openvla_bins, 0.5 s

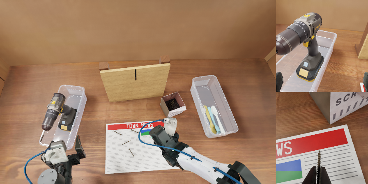R 126 190 895, 3 -21 98, 98 18 1, 4. L -282 193 721, -20 -72 66, 98 -20 7, 95. Camera 933, -1 -47 -88

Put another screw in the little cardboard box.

138 41 105 109 126 137 0 128 128 128 128 128 128 255
